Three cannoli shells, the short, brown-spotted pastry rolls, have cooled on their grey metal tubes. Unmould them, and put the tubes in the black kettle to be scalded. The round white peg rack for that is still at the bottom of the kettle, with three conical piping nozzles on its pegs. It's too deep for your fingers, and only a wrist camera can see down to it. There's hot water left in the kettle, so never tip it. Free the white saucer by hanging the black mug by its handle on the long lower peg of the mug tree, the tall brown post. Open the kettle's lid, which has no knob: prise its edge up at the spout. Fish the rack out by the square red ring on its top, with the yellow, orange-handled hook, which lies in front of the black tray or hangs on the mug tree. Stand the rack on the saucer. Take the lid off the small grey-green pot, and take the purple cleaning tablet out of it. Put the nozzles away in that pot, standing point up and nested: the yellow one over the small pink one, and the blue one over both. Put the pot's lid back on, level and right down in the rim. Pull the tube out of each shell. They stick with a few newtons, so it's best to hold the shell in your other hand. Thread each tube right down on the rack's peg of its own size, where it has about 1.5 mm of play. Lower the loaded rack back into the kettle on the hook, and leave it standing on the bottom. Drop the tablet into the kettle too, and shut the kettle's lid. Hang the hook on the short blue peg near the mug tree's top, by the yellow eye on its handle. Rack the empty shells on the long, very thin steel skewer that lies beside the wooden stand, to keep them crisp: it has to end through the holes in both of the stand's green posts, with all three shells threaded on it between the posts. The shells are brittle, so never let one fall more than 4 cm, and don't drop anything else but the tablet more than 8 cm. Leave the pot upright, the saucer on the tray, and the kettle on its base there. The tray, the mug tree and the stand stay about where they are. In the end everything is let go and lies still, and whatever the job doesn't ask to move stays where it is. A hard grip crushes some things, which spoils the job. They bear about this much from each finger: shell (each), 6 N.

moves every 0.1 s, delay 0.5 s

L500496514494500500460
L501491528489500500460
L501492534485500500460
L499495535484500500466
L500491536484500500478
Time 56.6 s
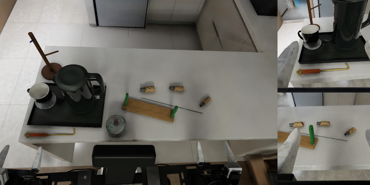C560 R577653291497505600600500503097 L413652283503503600600503497097

L499490535486500501491
L502494533486499496500
L499498533485494491500
L500502527487492488500
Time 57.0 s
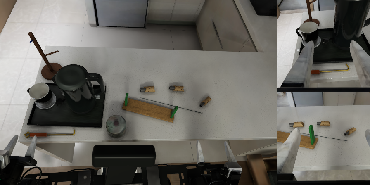C560 R577653291497505600600500503097 L413649294503519598600502497039

L499504521490491487500
L498506515493490487500
L497506513494488487500
L498508511494489487500
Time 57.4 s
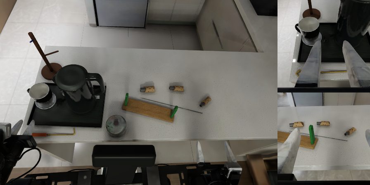C560 R577653291497505600600500503097 L411647307499538593600495503031

L498507511494489487500
L496507510494488487500
L495507510494487486500
L495508510494488486500
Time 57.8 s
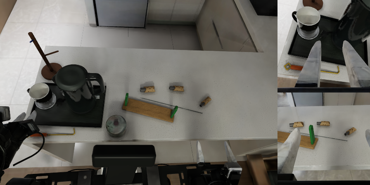C560 R577653291497505600600500503097 L409650313493548587595476521031

L496508511494488486500
L497508511494488486500
L497507511494489486500
L496507511495488486500
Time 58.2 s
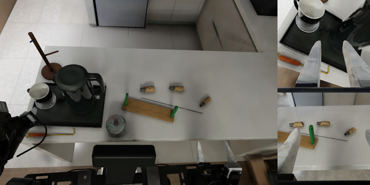C560 R577653291497505600600500503097 L408653316489557582583460539031

L495507511495488487500
L496508511494488487500
L496508511494488486500
L496508511494488486500
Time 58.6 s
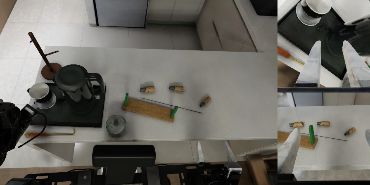C560 R577653291497505600600500503097 L406657320488565575565448555031

L495508510494488486500
L496507511494488486500
L496507511495488486500
L496507511495488486500
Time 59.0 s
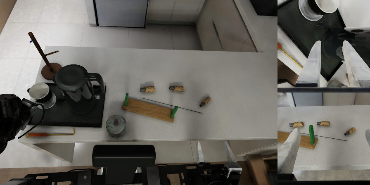C560 R577653291497505600600500503097 L405660323489573568543442569031

L495508511494487486500
L495508511494487486500
L495508511494488486500
L495507511494488486500
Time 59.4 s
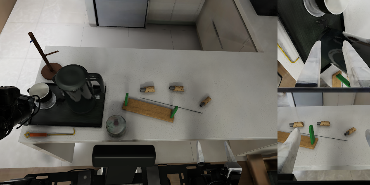C560 R577653291497505600600500503097 L403664327493579561517441579031

L495507512495488486500
L496508511495488486500
L495508510494488486500
L495508511494488486500
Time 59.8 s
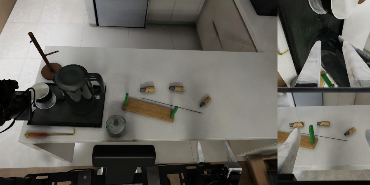C560 R577653291497505600600500503097 L401667330499585553491447584031

L495507512495487486500
L495508511495487485500
L495508510495488485500
L495507510495489487500
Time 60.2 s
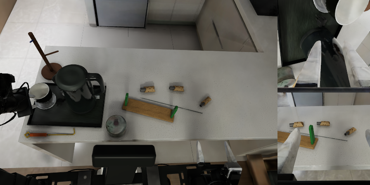C560 R577653291497505600600500503097 L400671333508588547466458584031

L496506509496490490500
L497505508497492491500
L498504507497493491500
L497504507497493492500
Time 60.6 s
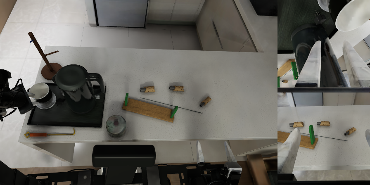C560 R577653291497505600600500503097 L398674337518588544443473578031

L497504507497493492500
L498503506497495493500
L499502504499498497500
L499500502
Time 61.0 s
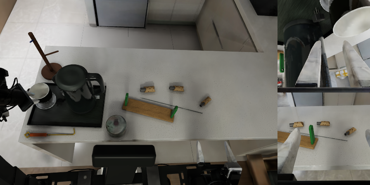C560 R577653291497505600600500503097 L397676340525587542431486571031

L500499501
hold
hold
hold
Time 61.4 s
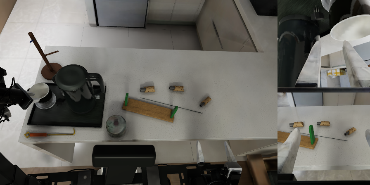C560 R577653291497505600600500503097 L396678341529587540425494566031

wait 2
L505510506
L509519511500501500500
L511525510
L510523507498502499500
L507515504
L505512503
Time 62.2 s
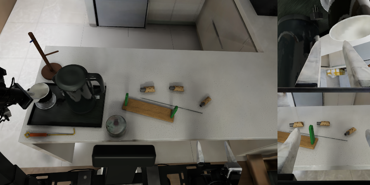C560 R577653291497505600600500503097 L396678343528586542425493565031

L505511503
L505511503
L505510502
L504509502
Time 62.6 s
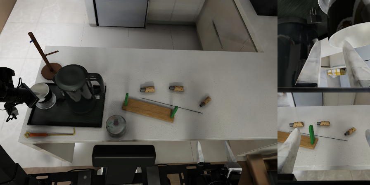C560 R577653291497505600600500503097 L399685346530586541426494567031

L503509502
L503509502
L503507501
L502504500
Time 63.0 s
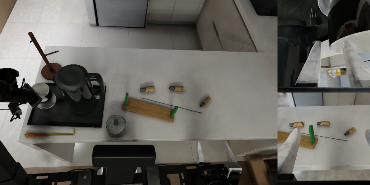C560 R577653291497505600600500503097 L400689348530586541426494567031

L501502499
L501502499
L501502499
L501502499
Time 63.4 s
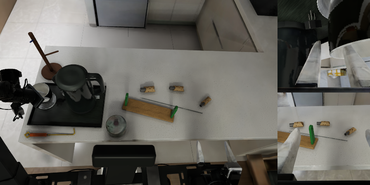C560 R577653291497505600600500503097 L401691349530586541426494567031

hold
hold
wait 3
L500500500500500500469
L500500500500500500469
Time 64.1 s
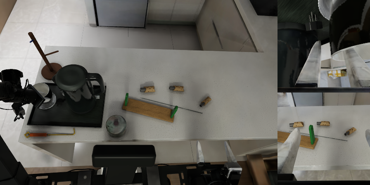C560 R577653291497505600600500503097 L401692349530586541426494567031

L500500500500500501483
L500500500500500500495
L500499500500501500495
L500499500500501500495
L499497503
L499494505
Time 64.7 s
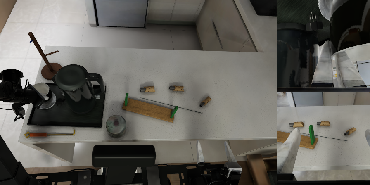C560 R577653291497505600600500503097 L401692349530586541426494567006

L499486507
L499478507
L500464508504501502495
L500450511506502503495
L502458519511508506495
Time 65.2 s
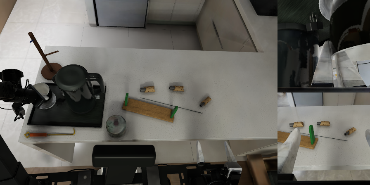C560 R577653291497505600600500503097 L401691349530587539426495567006

L504474525514514508495
L507491525513516509495
L508497523512515509495
L507498524513515509495
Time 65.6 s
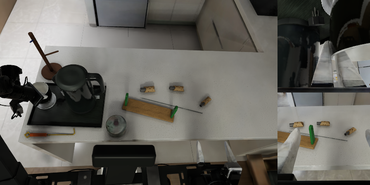C560 R577653291497505600600500503097 L402684349530588536427497568006

L507497524513515509495
L507497524513515509495
L508497524513515509495
L508497525514515509495
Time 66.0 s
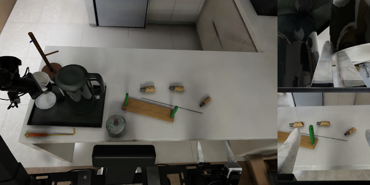C560 R577653291497505600600500503097 L403680356528586543443479580006

L508496525514516509495
L508496524514516509495
L508495524514515509495
L509495525514515508495
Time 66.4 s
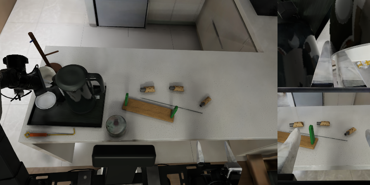C560 R577653291497505600600500503097 L406682363528583548464463586006

L509495525514516508495
L508495525514516508495
L508494525514515509495
L507493524513514508495
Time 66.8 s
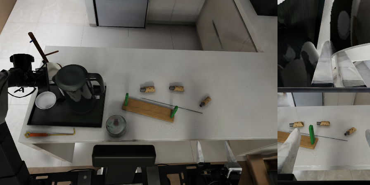C560 R577653291497505600600500503097 L409684370528580553489448585006

L507492522512512506495
L506491519511510505495
L504489514509506503495
L504487513508505502495
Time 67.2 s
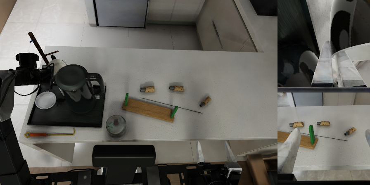C560 R577653291497505600600500503097 L411687377531577556514438577006

L503487514508506503495
L504488515509506503495
L504489514508506503495
L504490513508507503495
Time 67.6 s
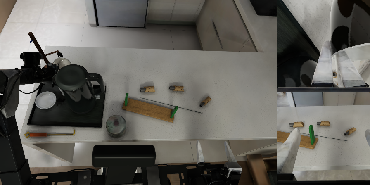C560 R577653291497505600600500503097 L413689381533574558528434569006

L503489512507505502495
L502488509506502501495
L501486508505501500495
L501486507505501500495
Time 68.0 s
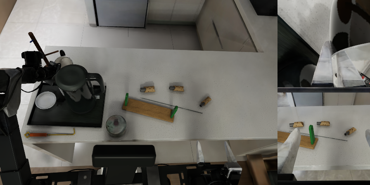C560 R577653291497505600600500503097 L414689384534573559535432564006

L501486506505501500495
L501486507505501500495
L501488505504501500495
L500491504
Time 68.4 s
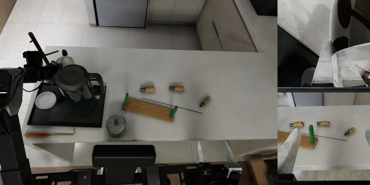C560 R577653291497505600600500503097 L415690386535572560539431561006

L500496502
hold
hold
hold
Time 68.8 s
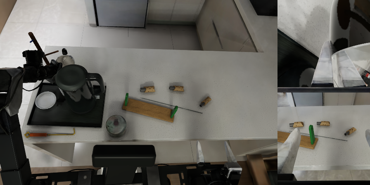C560 R577653291497505600600500503097 L415687387535571562539429559006

L492499500500500502495
L484499500499500505495
L482501498499499503495
L480504497
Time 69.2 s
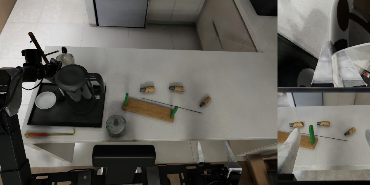C560 R577653291497505600600500503097 L415686387535570562539428558006

L481507496
L482508495
L484508496
L489508497
L491507498
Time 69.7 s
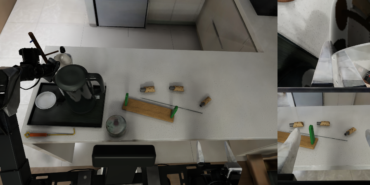C560 R577653291497505600600500503097 L410686387533571562543430557006

L492506498
L491506499
L492505499
L495506501
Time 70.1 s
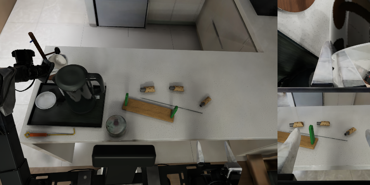C560 R577653291497505600600500503097 L405687386533571562542430557006

L497508503
L498507502
L498506500
L498503499
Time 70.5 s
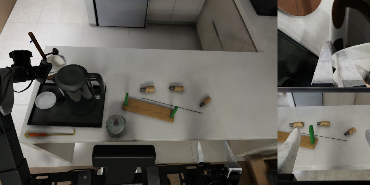C560 R577653291497505600600500503097 L402689386533571562542430557006

L498502499
L498502499
L499502499
L499502499
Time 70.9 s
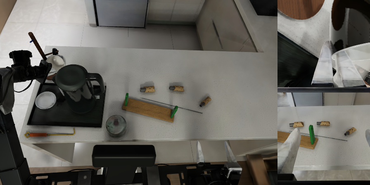C560 R577653291497505600600500503097 L402690386533571562542430558006

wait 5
L500500500501501500527
L500499499501501500527
L500501498499500501520
L500505495
L500505495
L500503496
L499501494
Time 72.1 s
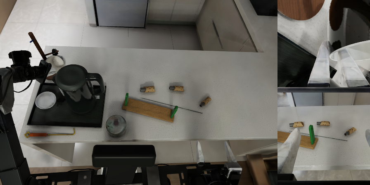C560 R577653291497505600600500503097 L401689387534570564543429555028

L498500492
L494492486
L492484482
L495476479500502500500
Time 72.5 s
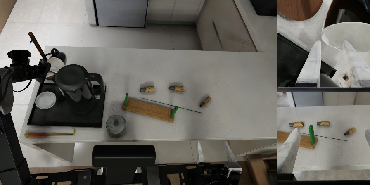C560 R577653291497505600600500503097 L401688387533570563543429556031

L500472477501505501500
L513468472501512503500
L522463468502517504500
L524458467503519505500
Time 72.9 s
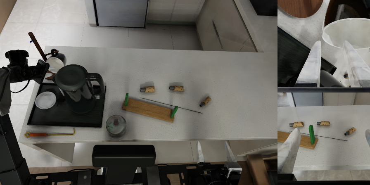C560 R577653291497505600600500503097 L400685383533571562543430557031

L524456468504518505500
L523456468504518505500
L523456468504519505500
L522459470504517504500
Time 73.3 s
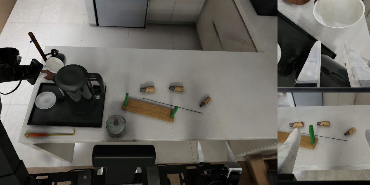C560 R577653291497505600600500503097 L403671373539570560554430547031

L521461472504516504500
L518473479502512503500
L516483486501508502500
L512496493500505501500
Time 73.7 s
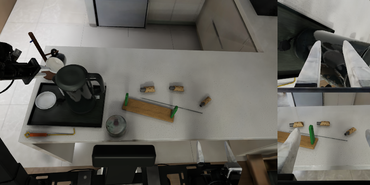C560 R577653291497505600600500503097 L411655361549570552569433526031

L510505497
L508508499
L508509499
L507508498498500501500
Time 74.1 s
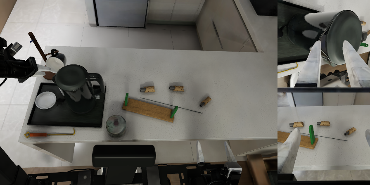C560 R577653291497505600600500503097 L418642353553570547576436511031

L505506498
L503504498
L501504499
L501504499
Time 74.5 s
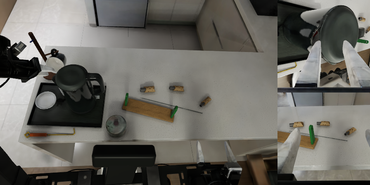C560 R577653291497505600600500503097 L421643353554570546576436509031

L501504498
L501504498
L501503499
hold
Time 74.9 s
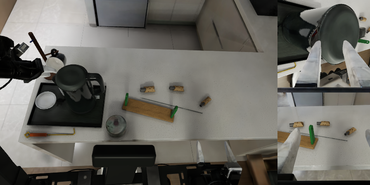C560 R577653291497505600600500503097 L422644353554571546576436509031

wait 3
L502505500500500500510
L503508500500500500510
L505510500500500500506
L505509501
L506506500
L506504500
